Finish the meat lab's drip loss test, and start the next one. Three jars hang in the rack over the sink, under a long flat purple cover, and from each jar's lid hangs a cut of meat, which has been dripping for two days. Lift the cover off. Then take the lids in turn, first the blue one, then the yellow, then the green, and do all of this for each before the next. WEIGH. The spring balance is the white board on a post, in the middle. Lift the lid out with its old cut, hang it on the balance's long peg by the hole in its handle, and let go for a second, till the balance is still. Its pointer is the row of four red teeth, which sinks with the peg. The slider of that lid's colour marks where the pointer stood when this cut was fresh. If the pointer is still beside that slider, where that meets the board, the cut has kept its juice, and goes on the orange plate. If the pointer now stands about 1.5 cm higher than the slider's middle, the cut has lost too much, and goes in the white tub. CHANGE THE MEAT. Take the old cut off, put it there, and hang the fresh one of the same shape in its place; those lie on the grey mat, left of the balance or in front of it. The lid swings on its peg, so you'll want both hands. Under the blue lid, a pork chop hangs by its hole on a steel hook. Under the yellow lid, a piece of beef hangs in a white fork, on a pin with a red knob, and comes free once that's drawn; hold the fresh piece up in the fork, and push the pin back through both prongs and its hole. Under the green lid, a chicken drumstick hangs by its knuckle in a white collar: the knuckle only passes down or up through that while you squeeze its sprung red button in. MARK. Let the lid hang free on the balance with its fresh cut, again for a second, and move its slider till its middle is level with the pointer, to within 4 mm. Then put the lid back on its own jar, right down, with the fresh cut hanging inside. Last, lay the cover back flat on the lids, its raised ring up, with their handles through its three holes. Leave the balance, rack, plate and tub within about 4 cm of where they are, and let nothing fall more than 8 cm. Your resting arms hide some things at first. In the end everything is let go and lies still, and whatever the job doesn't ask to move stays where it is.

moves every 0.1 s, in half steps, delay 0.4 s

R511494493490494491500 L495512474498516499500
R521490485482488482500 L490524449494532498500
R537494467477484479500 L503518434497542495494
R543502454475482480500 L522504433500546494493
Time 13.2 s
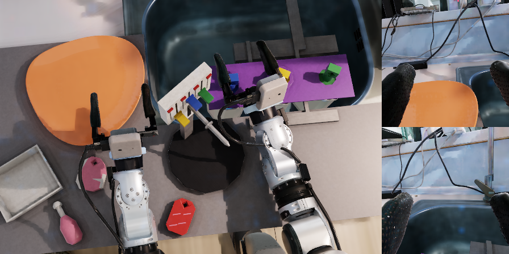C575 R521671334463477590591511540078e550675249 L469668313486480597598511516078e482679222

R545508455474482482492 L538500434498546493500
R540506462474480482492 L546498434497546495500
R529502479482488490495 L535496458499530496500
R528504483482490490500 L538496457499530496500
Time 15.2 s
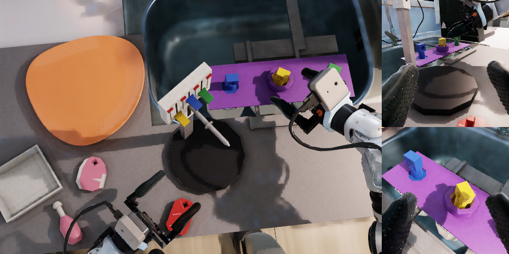C575 R546678318441550563572497570070e583664249 L497676270573489567568501426072e472677194

R521494500491498495500 L494502498
R521494500491498495500 L494502498
R527494500492498493500 L494502498
R528494498492498493500 L494502498
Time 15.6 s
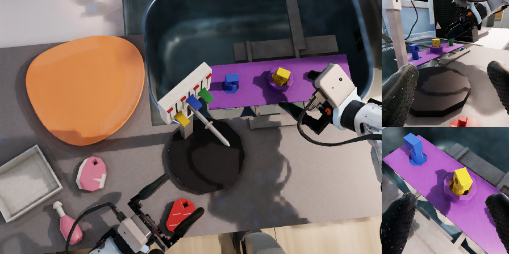C575 R549680317442560555567498574070e585660251 L497676269575489566566501425072e471677194

R527492500492498493500 L494502498
R520490504 L494502498
R515490506 L494502498
R514488508501506502500 L494502498
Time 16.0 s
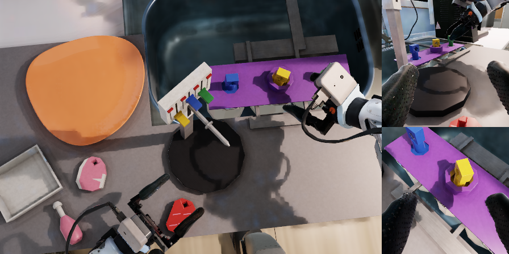C575 R551680315442566548564500577070e586657252 L497676269575489566566501425072e471677194

R514486508503506503500 L496500501
R514486510504506501500
R512486510504506501500
R514486508504506501500
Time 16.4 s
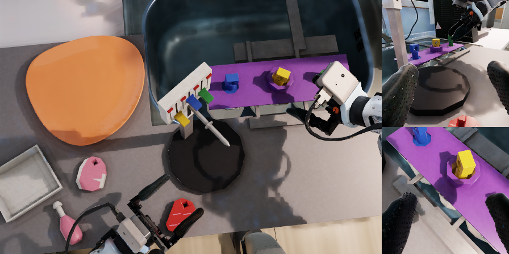C575 R552681314443569545562501578070e587655253 L497676269574489566567500425072e471677193

R512486508503506503500
R512484508503506503500
R512484508503506503500
R512486508503506503500
R512486510503506503500
R512486510503506503500
R512486508503506503500
R512486508503506503500
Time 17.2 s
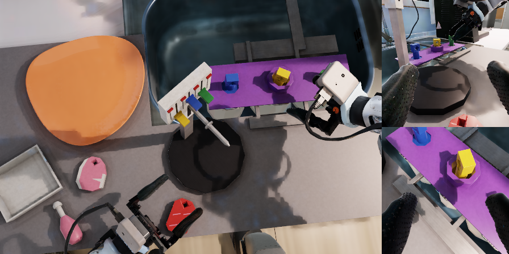C575 R552681314443569544563502578070e587655253 L497676269574489566567500426072e471677193

R512484510503504503500
R512484510503504503500
R512486510504506501500
R512486508506506502500
R512484508506506502500
R512484508503506503500
R512486510503506503500
R512486510503506503500
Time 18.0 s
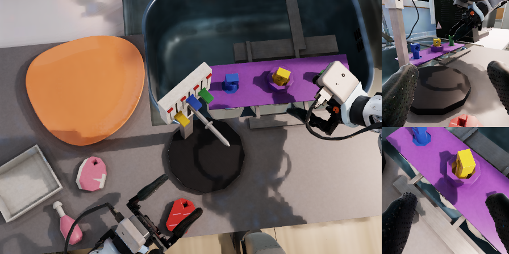C575 R552681314443569544562502578070e587655253 L497676269574489566567500426072e471677193

R512486510503506503500
R512484510503504503500
R512484510503504503500
R512486510503504503500
R512484510506506502500
R512484510506506502500
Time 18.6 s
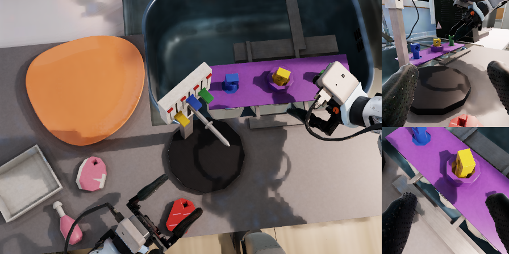C575 R552681314443569545563501578070e587655253 L497676269574489566567500426072e471677193

R512484510506506502500
R514486508503506503500
R512486508503506503500
R512486508503506503500
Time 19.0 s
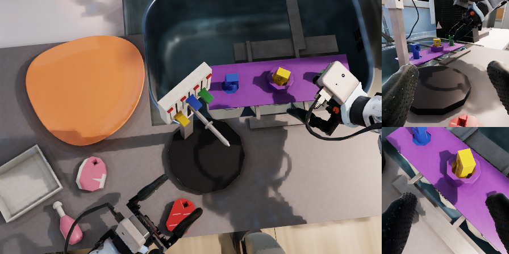C575 R552681314443569545562501578070e587655253 L497676269574489566567500426072e471677193

R512486508503506503500
R512486508503506503500
R504498528503506503500
R494512548
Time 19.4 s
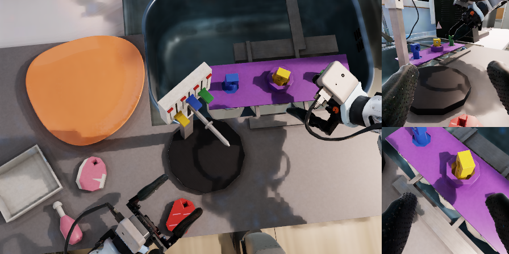C575 R552681315443569545562501578070e587655253 L497676269574489566567500426072e471677193

R485526556
R484534545
R488530534
R492524527
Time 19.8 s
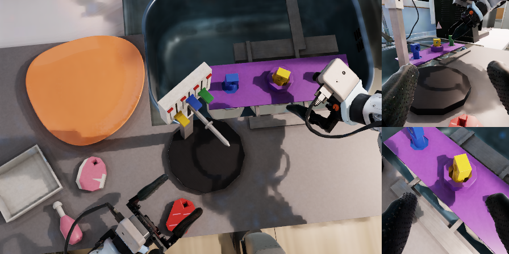C575 R551681319442567547563501577070e585655255 L497676269574489566567500426072e471677193

R493518523
R492514519
R497506516
R499504512
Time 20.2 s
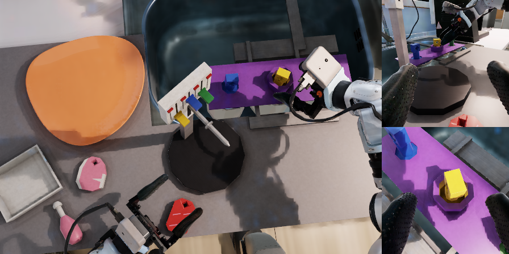C575 R547687324443568546564501577070e579656259 L497676269574489566567500426072e471677193

R497502512
R494504513
R494502515
R496502513
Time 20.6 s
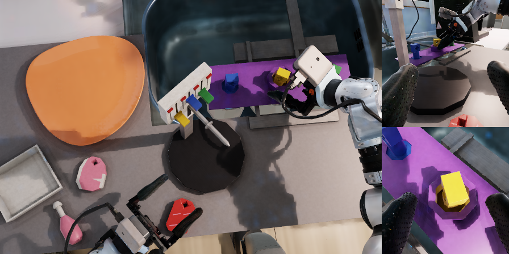C575 R545690326443568546564501577070e576657261 L497676269574489566567500426072e471677193

R499498510
R500496508
R498492508502500501465
R500492506502500501465
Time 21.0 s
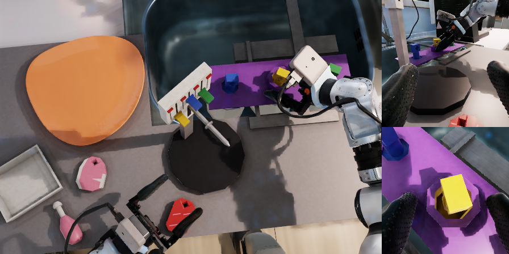C575 R544692327443568546564501577070e575657262 L497676269574489566567500426072e471677193

R500492506502500501479
R500492506504500501488
R501492504502502501488
R501492504502502501488
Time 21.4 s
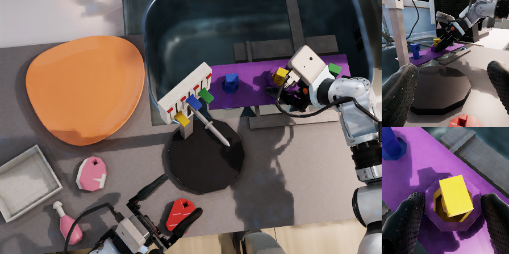C575 R544693328444568546564501577052e574657262 L497676269574489566567500426072e471677193

R501492504
R501492504
R501492504
R501492504
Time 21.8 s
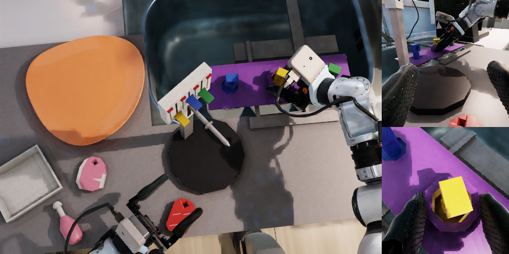C575 R544693328444569546564501577048e574657262 L497676269574489566567500426072e471677193

R501492504
R501492504
R501492504
R501492504
R501492504
R501494504
R501494504
R501494504
R501496502
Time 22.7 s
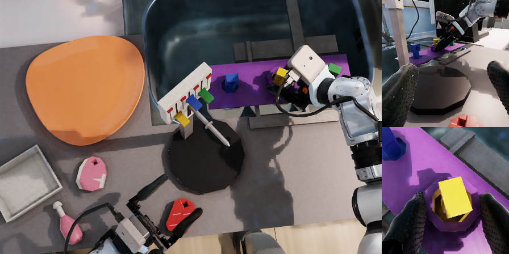C575 R544692328444569546564501577048e574657262 L497676269574489566567500426072e471677193

R501496502
R499494502
R499496502
R501496502
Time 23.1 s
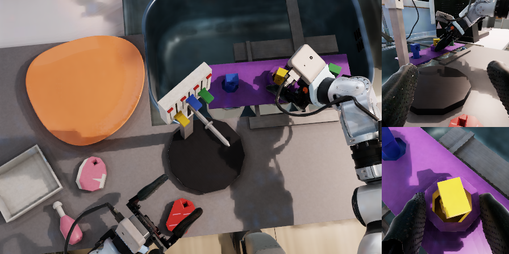C575 R544692328444568546564501577048e574657262 L497676269574489566567500426072e471677193

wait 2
R501498502
R501498502
R501496502
R501496502
hold
R501496502
R502496501
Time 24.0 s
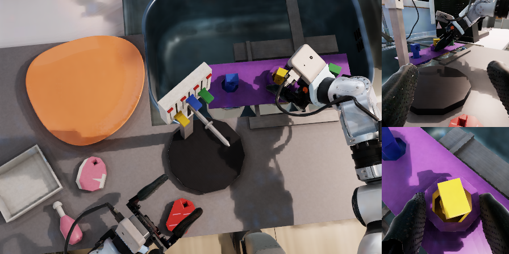C575 R544692328444568547564501577048e574657262 L497676269574489566567500426071e471677193

R500494500
R500488500
R502484499
R504476499
R500466500
R498460499
R496460499
R496436499
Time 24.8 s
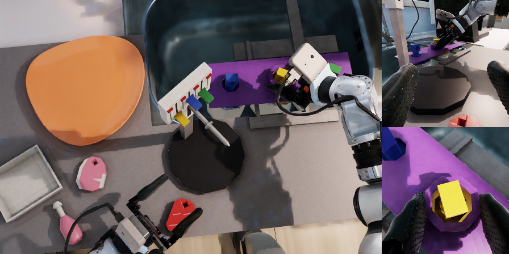C575 R544690328445569547565500576048e575656262 L497676269574489566567500426071e471677193

R496410501
R494430500
R499474498
R497500495
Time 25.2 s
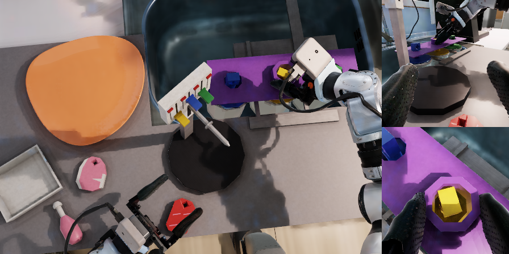C575 R545685328446569547565499576048e575654263 L497676269574489566567500426071e471677193

R497500497
hold
hold
hold
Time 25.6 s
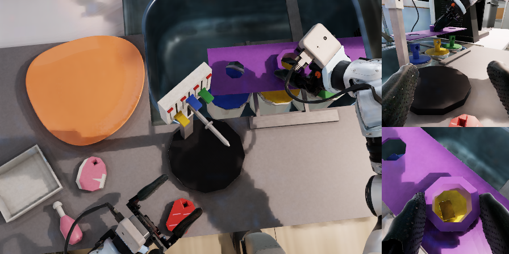C575 R544675328445568548565499576048e576649265 L497676269574489566567500426071e471677193

hold
hold
hold
hold
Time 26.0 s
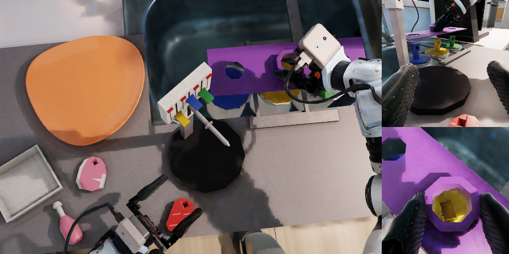C575 R544675328445568548565499576048e576649265 L497676269574489566567500426071e471677193

hold
hold
hold
hold
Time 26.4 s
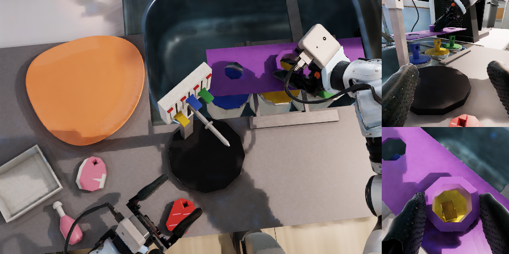C575 R544675328444568547565500576048e578650263 L497676269574489566567500426071e471677193

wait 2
R521502477
R540502456
R549498441
R542490442501498504490
R544490442
R546490443
R548492443503500503490
R550490444
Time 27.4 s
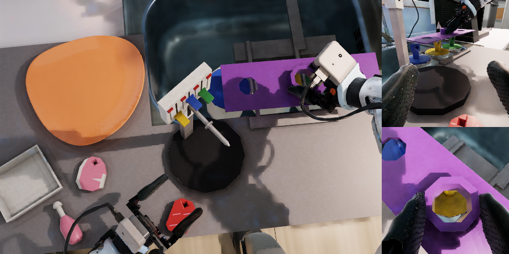C575 R553677318445570546565501576048e585652256 L497676269574489566567500426071e471677193

R549490448504500501490
R547504453
R544518457
R540526462506502502490
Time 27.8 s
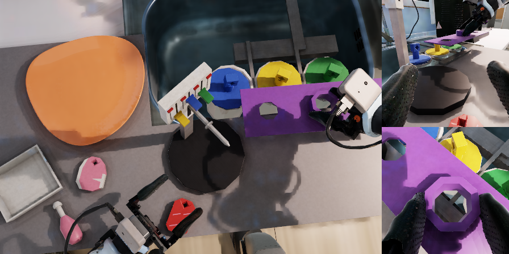C575 R561678308445571544565503576048e592653247 L497676269574489566567500426071e471677193

R535534473506502500490
R533538481505502497490
R528542483
R527538485
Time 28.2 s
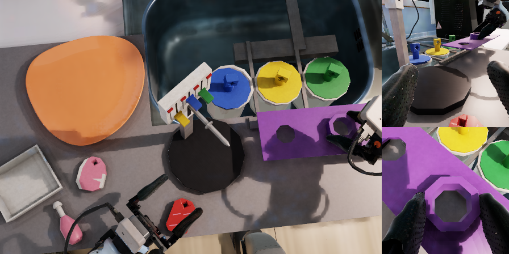C575 R568682298444570544565504576048e596654236 L497676269574489566567500426071e471677193

R523534486
R519532487
R515530490
R512528493
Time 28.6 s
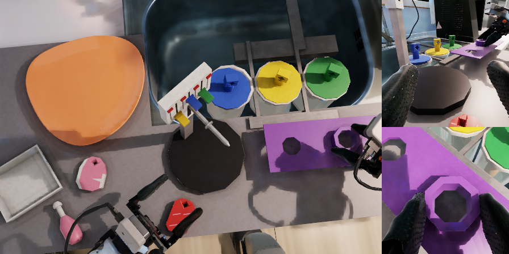C575 R572688294443568546564502576048e596657229 L497676269574489566567500426071e471677193

R512528493
R511528493
R510526495
R510520495
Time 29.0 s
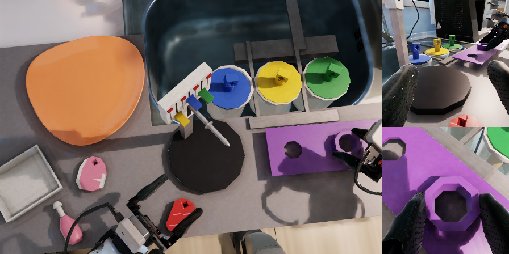C575 R573692294443568546564502577048e596659228 L497676269574489566567500426071e471677193

R510514495
R510512495499502498519
R510510495499502498519
R510510495498504499512
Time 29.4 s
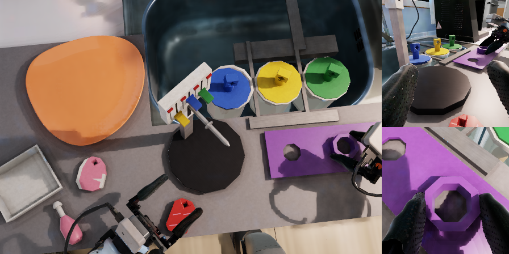C575 R573695293443568545564502577048e595660227 L497676269574489566567500426071e471677193

R509510492
R509510492
R511510493
R511510493
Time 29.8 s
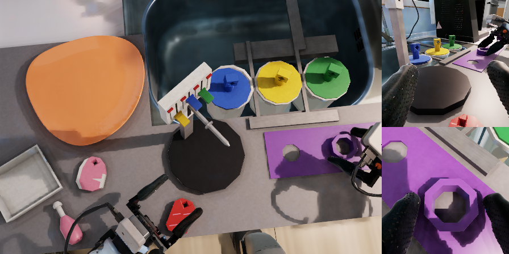C575 R573695294443568546564502577065e595660227 L497676269574489566567500426071e471677193

R511510493
R511510493
R511510493
R510508495
R507504498
R502502499
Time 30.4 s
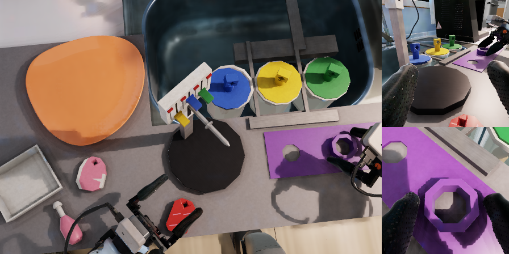C575 R573695293443568546564502577065e595660227 L497676269574489566567500426071e471677193

hold
hold
hold
hold
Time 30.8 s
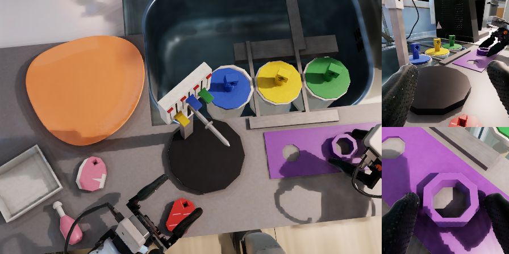C575 R574696293444569546565503576065e595660226 L497676269574489566567500426071e471677193

hold
R507474490
R513444483
R481444501505500506500
R443458523511500512500
R441478524509500511500
R437490521505500510500
R432492526505500512500
R430492525505500512500
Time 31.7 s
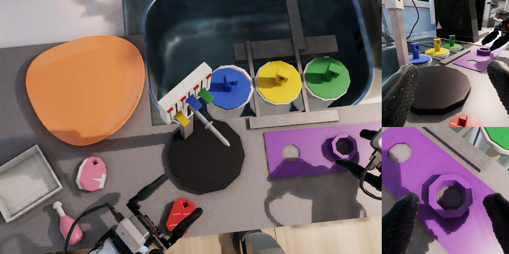C575 R574689292444568548566501575065e596658226 L497676269574489566567500426071e471677193

R430496525505500510500
R425496528505500510500
R430496525505498510500
R431502528505498510485
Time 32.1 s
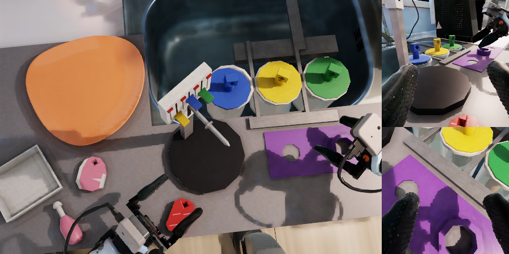C575 R562686299441561553567500574065e593662231 L497676269574489566567500426071e471677193

R428506531507500511485
R435508531507500511492
R438510534510500509500
R439510538510500507500
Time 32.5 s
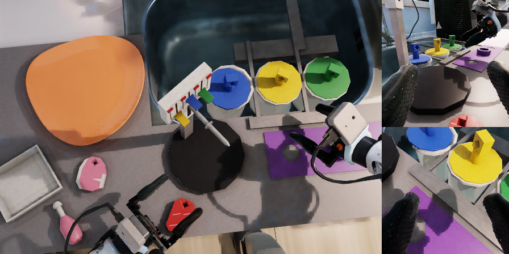C575 R551685304438554557568500574058e587667236 L497676269574489566567500426071e471677193

R439510538510500507500
R458508523507498504500
R463506518507498504500
R463502518507496504500
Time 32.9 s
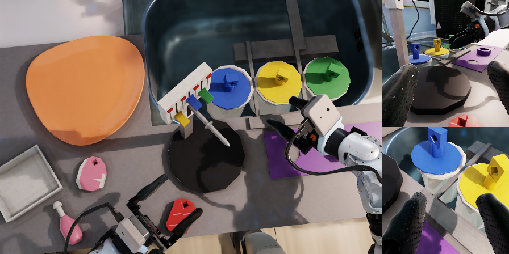C575 R539686310435546560569502572051e581671240 L497676269574489566567500426071e471677193

R461500520509496505500
R466500515507496504500
R469498512505496504500
R472496510505496504500
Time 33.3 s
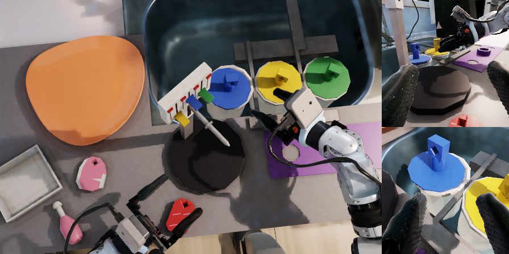C575 R534688315434542563570502572051e576673243 L497676269574489566567500426071e471677193

R472496510506496502500
R472496510506496502500
R470494510505496504500
R473494507505496504500
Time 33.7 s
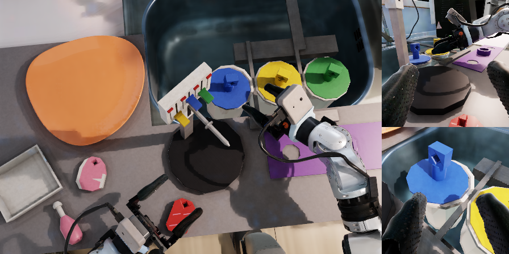C575 R531689317434540564570502572051e574673245 L497676269574489566567500426071e471677193

R478492504506496502500
R483492501504496499500
R484490499504496501500
R484490499504494501500
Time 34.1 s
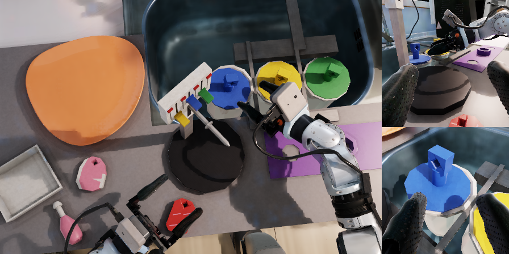C575 R528690319434538564570502571051e572674246 L497676269574489566567500426071e471677193

R482490499504494501500
R484490499504494501500
R484490499
R484490499
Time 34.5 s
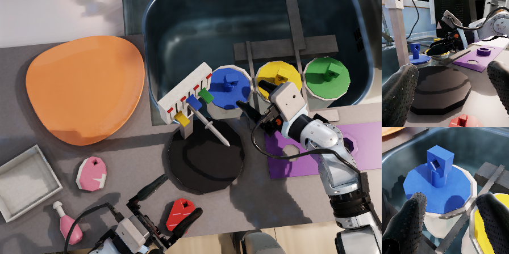C575 R528690319434538565571501571051e571674246 L497676269574489566567500426071e471677193

R484490499
R484490499
R484490499
R488492499
R492496500
R494496500
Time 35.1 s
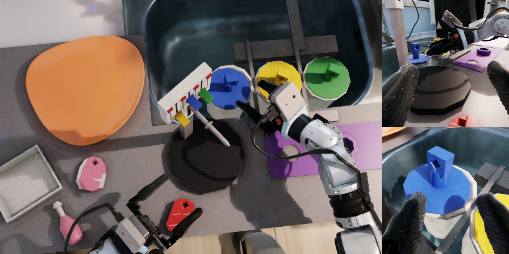C575 R528689319434537565570501571051e571674246 L497676269574489566567500426071e471677193

R496496501
hold
hold
hold
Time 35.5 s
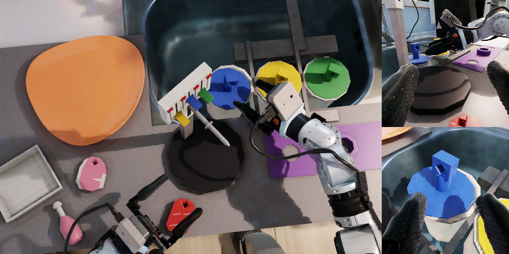C575 R527689319433537564569501572051e571674246 L497676269574489566567500426071e471677193

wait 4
R481506507
R464512516
R461516520496502501500
R469518520493502504500
R478518518489502507500
R480518519487500509500
